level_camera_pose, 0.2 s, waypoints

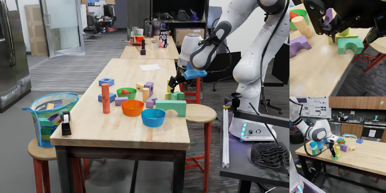R 195 516 1409, -15 97 20, 85 2 52, 89. Camera 569, 0 36 93, 100 0 0
R549629602485597520585502552089

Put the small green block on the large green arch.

R549629603486597522585500553088
